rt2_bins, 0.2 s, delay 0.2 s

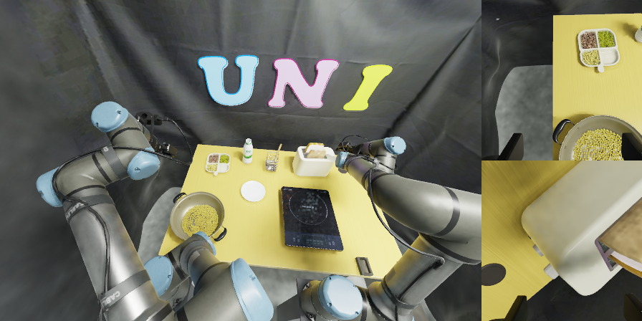R 673 -500 209, 56 24 -79, 37 78 50, 86. L 375 365 420, 47 -1 -88, -2 -100 0, 88. Camera -119 25 962, 67 4 -74, 9 -100 2

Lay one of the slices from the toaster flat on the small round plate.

0 129 137 133 117 113 134 4 128 128 128 128 128 128 0
